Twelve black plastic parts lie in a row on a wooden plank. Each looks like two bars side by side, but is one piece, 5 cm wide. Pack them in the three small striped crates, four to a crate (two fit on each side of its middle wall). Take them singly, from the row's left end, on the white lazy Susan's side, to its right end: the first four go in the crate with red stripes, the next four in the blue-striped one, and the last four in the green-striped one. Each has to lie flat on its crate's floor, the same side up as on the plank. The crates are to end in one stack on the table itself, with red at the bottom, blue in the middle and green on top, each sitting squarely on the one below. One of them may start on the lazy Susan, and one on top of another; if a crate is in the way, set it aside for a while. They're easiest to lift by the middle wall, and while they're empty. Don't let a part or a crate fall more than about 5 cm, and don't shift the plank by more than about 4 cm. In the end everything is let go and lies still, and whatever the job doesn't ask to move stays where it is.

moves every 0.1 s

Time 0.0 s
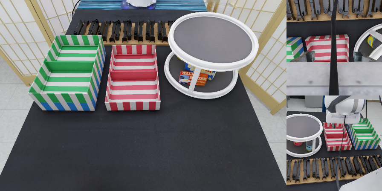C554 R504579423499600500400499505080e503475529

R495505495500500499460
R490510489500499499460
R478521475500491499471
R470528466500484499490
R462534459500472499500
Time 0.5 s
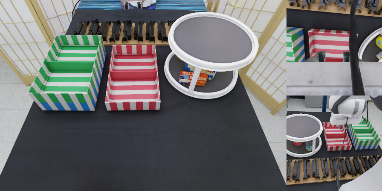C554 R494588413500600500401500486036e501478515

R460534458500461500500
R457529458500458499500
R453526459500458499500
R447520463500457499500
R445519466500457499500
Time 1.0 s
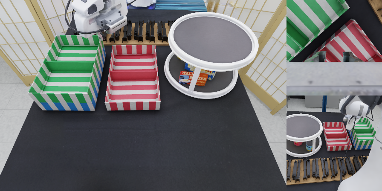C554 R469603393500600500440500420036e494490491

R443516468500458499500
R441514469500458499500
R445513472501467500500
R450512474501477500500
R466508480500488500500
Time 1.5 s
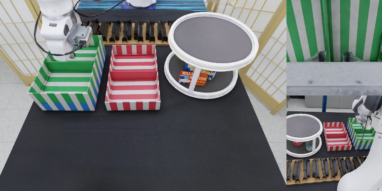C554 R442610381499600501495501400036e481503479

R478504487500496499500
R492500495
R499499498
R502500499
hold
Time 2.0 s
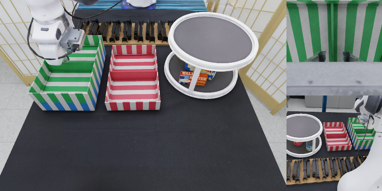C554 R436611378500600501498501400036e478508476

hold
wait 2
R499508499
R499517498
R499526498
R499528498
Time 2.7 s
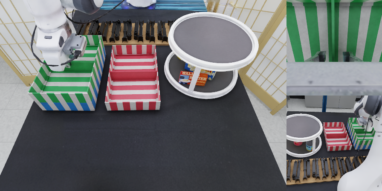C554 R436619378500600501498501400036e477511474

R499520499
R499514499
R500505499499500500463
R500502500499500500463
R500500500500500500479
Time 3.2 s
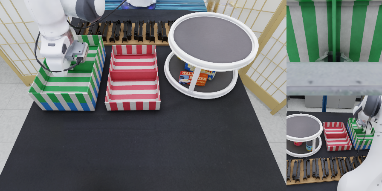C554 R436624377500600500498500400005e476514473

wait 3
R500494501
R500488501
R507474501
R513462500
R532460501
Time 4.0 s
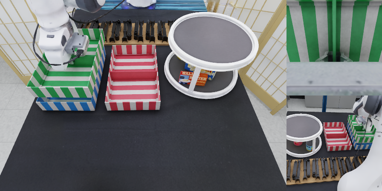C554 R440615378501600501498501400005e479509476

R545466502
R554472503
R552471503
R549470504
R549471504
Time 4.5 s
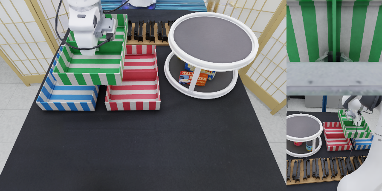C554 R468601379501600501498501400005e489497483

R551472503
R552471503
R551471504
R551472505
R552478505
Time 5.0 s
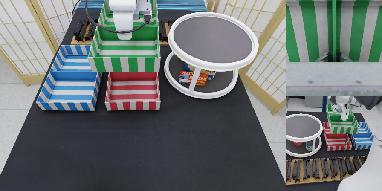C554 R496589381501600501498501400005e499490490

R554483505
R555488505
R555490506
R555491506
R555493505
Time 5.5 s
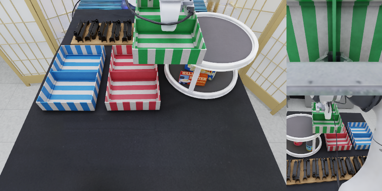C554 R526585384501600501498501400005e506488492

R556494505
R556495504
R556496503
R555496503
R547496502
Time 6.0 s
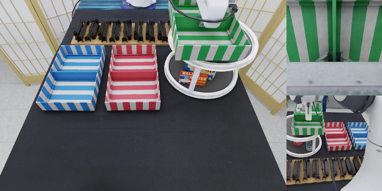C554 R556586387500600501498501400005e514490490

R539496501
R526496499
R519496499
R508496499
R502495498
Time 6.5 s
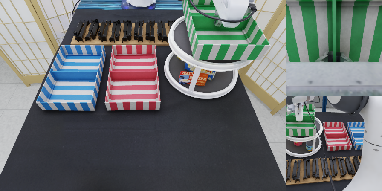C554 R567586388500600501498501400005e518493488

R499495498
R500495498
R500495498
R500495498
R500496499
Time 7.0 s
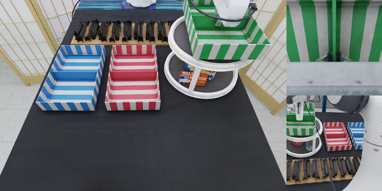C554 R567585387500600501498501400005e517493488

R500498500
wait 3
R501503500
R501507500
R501511500
R501512499
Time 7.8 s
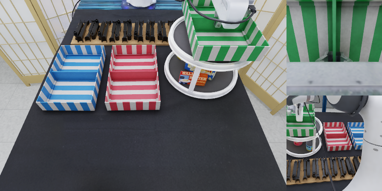C554 R567588388500600501498501400005e518493488

R500510499
R501508499
R500505499499499500522
R500503499499499500522
R500502500500500500515
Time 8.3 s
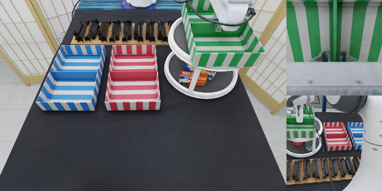C554 R567589387500600499499499400024e518494487

R500506502
R500506501
R500504500
hold
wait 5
R500491500
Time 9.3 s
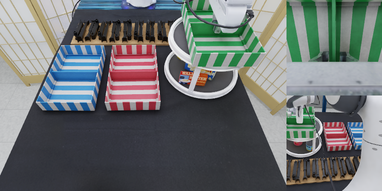C554 R567590387500600500499500400025e518493487

R500481500
R503464504
R506455508
R521469523501507501506
R533489536501515502506
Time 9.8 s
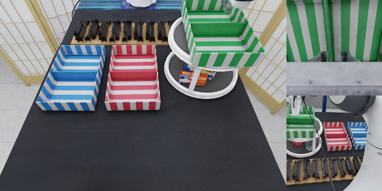C554 R573574393500600501491500400029e518489494

R543504549501528504500
R540502551500537505500
R521498532500524503500
R517500538501525503500
R517502549503538504500
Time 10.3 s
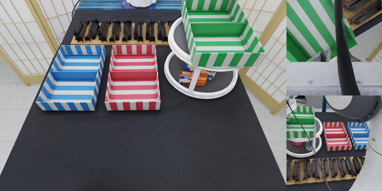C554 R589576415495600505438501421030e522485503

R520505570504542505500
R514506573503541504500
R498516566504541502500
R497523565504542501500
R498536559503531501500
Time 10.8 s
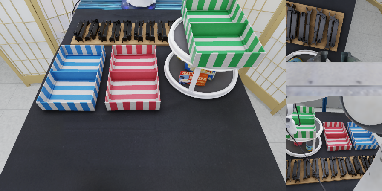C554 R594584451498599517401500487030e521480517

R498546550501519500500
R498559534500509499500
R499565524
R500565513
R501562507
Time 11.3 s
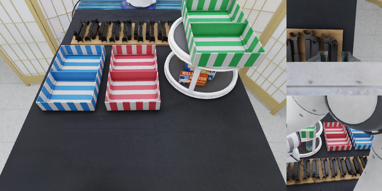C554 R593615466500598518400500499030e526483511

R501543502
R501528500
R502508499
hold
hold
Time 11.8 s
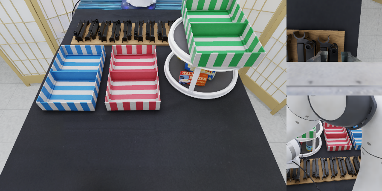C554 R593625466500599517400501499030e531488503

hold
hold
R499503502
R499508504
R500515504
R501519501
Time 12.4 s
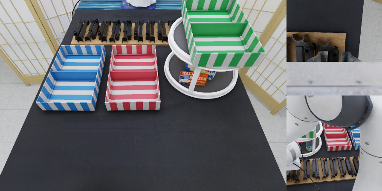C554 R593629468500598517400500499030e533489502

R501516499
R501511498
R501505499500500501469
R500502500500500501469
R501501500500500500484
